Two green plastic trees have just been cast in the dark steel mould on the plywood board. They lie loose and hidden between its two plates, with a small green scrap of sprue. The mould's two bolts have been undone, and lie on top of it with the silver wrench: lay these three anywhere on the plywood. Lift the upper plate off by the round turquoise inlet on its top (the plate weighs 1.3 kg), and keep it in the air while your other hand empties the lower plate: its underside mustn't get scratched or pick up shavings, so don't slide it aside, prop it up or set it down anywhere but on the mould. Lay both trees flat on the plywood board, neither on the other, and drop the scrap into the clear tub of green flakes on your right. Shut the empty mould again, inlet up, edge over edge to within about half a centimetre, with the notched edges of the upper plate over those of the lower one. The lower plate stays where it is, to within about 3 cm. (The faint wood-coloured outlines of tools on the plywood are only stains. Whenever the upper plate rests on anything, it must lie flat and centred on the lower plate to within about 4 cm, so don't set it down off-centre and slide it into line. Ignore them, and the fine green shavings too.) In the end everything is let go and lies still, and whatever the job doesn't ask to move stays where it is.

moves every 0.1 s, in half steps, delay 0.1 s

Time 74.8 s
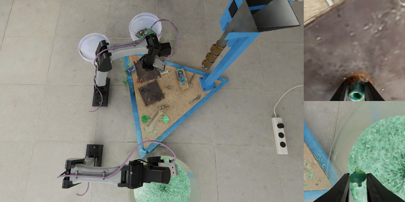C574 R509713220548588501499501400017 L490739359484599497484495401016

R448516395499550514490 L550542401508474464490
R468546426501536522490 L549548417506476464490
R485570447502526528490 L548552431504478466490
R500592466502516532490 L549554453502482466490
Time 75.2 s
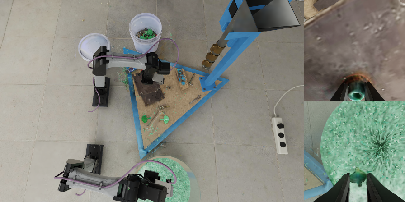C574 R506719210539592496484502401017 L489746345485599500490498401016

R503598476502512532490 L548554465502484466490
R499574482499510524490 L549556481500488466490
R497550482497508518490 L551556487500492466490
R495518484495508510490 L551558491500496466490
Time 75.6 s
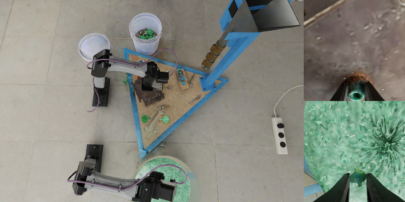C574 R507735209523597499482503402017 L488755341485599499496499400016

R495500484494508504490 L551562493500498466490
R493488484494508500523 L550558495500498468490
R493484484492506498523 L548552497500498470490
R493484484492506500519 L550536497500500470490
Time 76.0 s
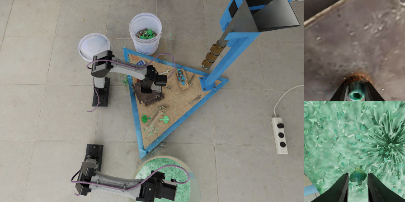C574 R507737209521598499481503402039 L487763340487599499498499400016

R493484484492506500500 L552526497500500472490
R491464483492506494500 L550518497500500474490
R489444485491506487500 L546516497499500476490
R481406487489506475500 L544516497499500476490
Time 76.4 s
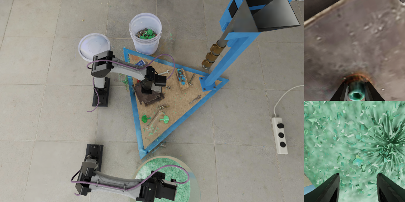C574 R507737209521598499481503402039 L488764340489599499498499400016

R473368488486506463500 L544516497499500476490
R464346492485506457500 L544516497499500476490
R458350493484508459500 L544516497499500476490
R462388492488508469500 L542516497499500478490
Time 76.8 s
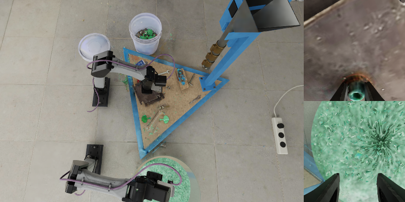C574 R504719210539592495482502402039 L488765340490599499498499400016

R469420490489508477500 L542512497499502478490
R477448487493508486500 L544506497499502478490
R483462487493508492500 L544504499499502478490
R485470487494508494500 L544504499499502478490
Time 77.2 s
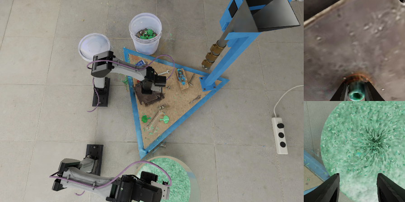C574 R502712210545589494482502402039 L488766340491600499498499400016

R487472487494508494500 L542504499499502480490
R489472487494508494500 L540504498499502480490
R489472487494508494500 L540504498499502480490
R489472487494508494500 L540504498499502480490
R489472487494508492500 L540504498499502480490
R489472487494508492500 L540504498499502480490
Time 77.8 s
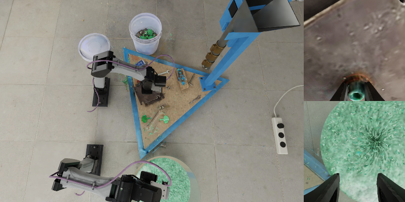C574 R502712210545589494482502402039 L489766340491600499498499400016

R489472487494508492500 L540502498499502480490
R489472487494508492500 L538500498499500482490
R489472487494508492500 L532498498499500484490
R491474487494506494500 L528498498501500486490
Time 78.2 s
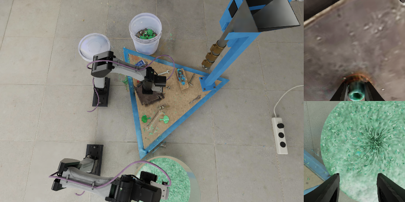C574 R501711210546589493481502402039 L490767340494600499498499400016

R495482490494504496500 L524498497501500488490
R498492492 L524498499501502488490
R500496496 L524496499501500488490
R500496496 L526496500501500488490
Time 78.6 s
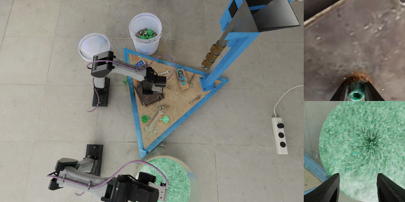C574 R500709209547588491480500402039 L490767340494600499498499400016

R500496496 L526496500501500488490
R500496498 L526496500501500488490
R502496498 L526496500501500488490
R500496498 L526496500501500488490
R502496498 L524496499501500488490
R500496498 L520496499501500490490
R500496498 L514496501500500492490
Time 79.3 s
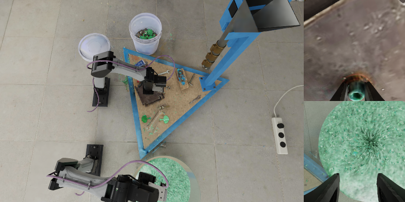C574 R500709209547588490479500402039 L492767340497600499497499400016

R502496498 L510496501
R502496498 L508496500
R502496498 L506496500
R502496498 L510502501
R500496498 L514506501
R502496498 L516508501
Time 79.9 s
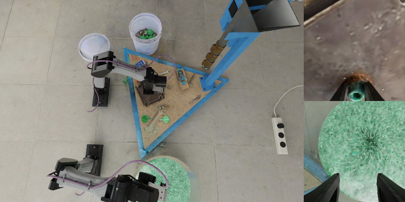C574 R500709209547588490479500402039 L493767340498600500497499400016

R502496498 L516512499
R502496498 L516518499
R502496498 L514518501
R502496498 L516524501
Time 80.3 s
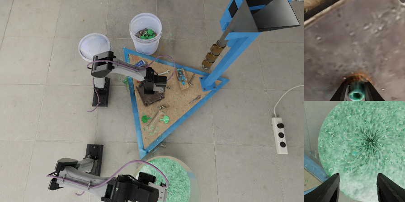C574 R500709209547588490479500402039 L494767340500600500497500400016

R502496498 L516528501
L514526501
L514526501
L516526501
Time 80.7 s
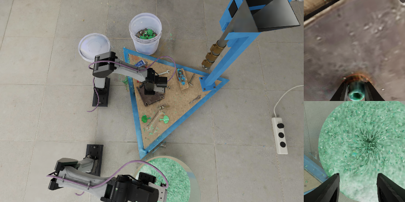C574 R500708209548587490479500402039 L495769340499600500497500400016

L514524501
L510526501
L506528500500498502490
L504526500
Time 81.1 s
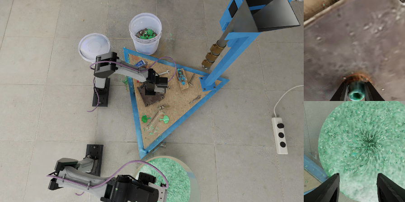C574 R500708209548587490479500402039 L496771340500600499497500400016

L500530500500498506490
L498530502500498506490
L498528502500498506490
L498528500500500506490
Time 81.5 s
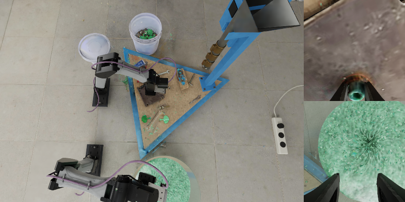C574 R500708209548587490479500402039 L495772340499600500497500400016

L494534502500500508490
L494534502500498508490
L500500500500500500490
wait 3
L500502500500500500535
L500502500500500500535
L500502500500500500527
L492518502500500506500
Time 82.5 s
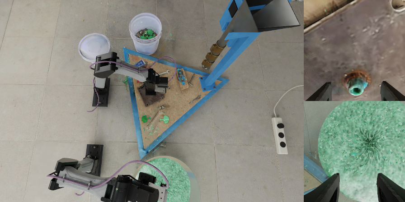C574 R500709209548587490479500402039 L497769340504600499497499400049

L484528501501500510500
L484530501501500512500
L484530501501500512500
L486514501499500512500
L488498499499500512500
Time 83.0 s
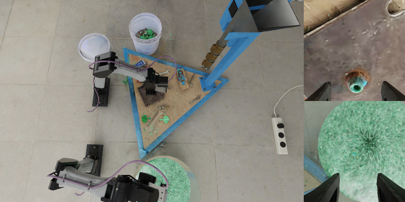C574 R500709209548587490479500402039 L498768340503600500497500400049

L490468499499500510500
L488446499499500510500
L482434501499500512500
L474436500499500514500
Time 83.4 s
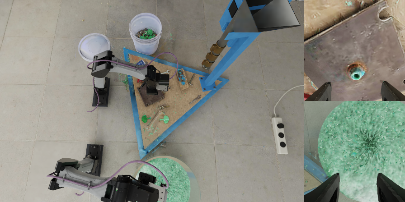C574 R500709209548587490479500402039 L500756340507600499497500400049

L466460500499500518500
L462482502499500520500
L466506500499500520500
L476522501499500518500
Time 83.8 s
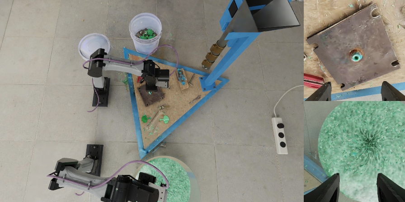C574 R500709209548587490479500402039 L498746340506600499497500400049

L484528501499500516500
L488528499499500514500
L492528500499500512500
L492530500499500512500
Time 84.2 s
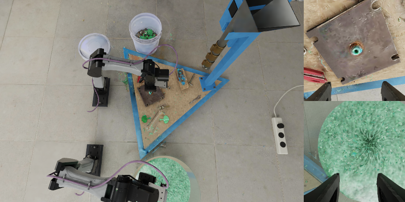C574 R500709209548587490479500402039 L497746340504600500497500400049

L494530500499500510500
L494530500499500510500
L494530500499500510500
L494530500499500510500
L494530500499500510500
L494530500499500510500
L494530500499500510500
L494526500499500510500
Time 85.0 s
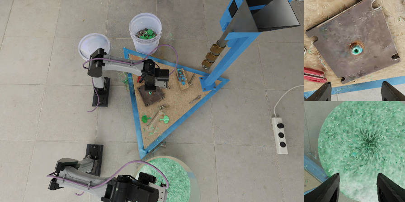C574 R500709209548587490479500402039 L496748340501600500497500400049

L494520500500500506500
L498510500
L498504500
hold
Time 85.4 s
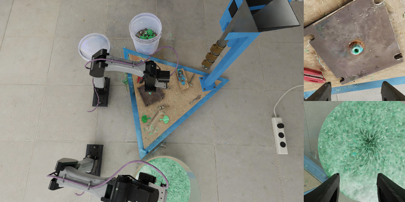C574 R500709209548587490479500402039 L496749340499600500497500400049

hold
hold
hold
hold
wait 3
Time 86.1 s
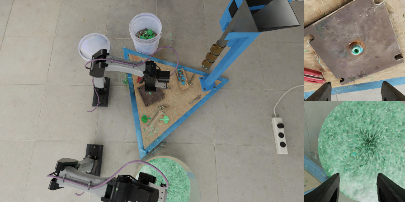C574 R500709209548587490479500402039 L496750340499600500497500400049

hold
hold
hold
hold
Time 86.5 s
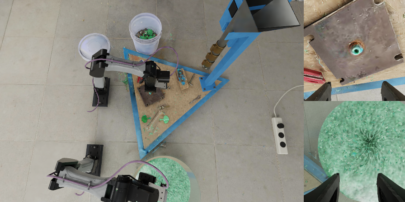C574 R500709209548587490479500402039 L496750340499600500497500400049

done
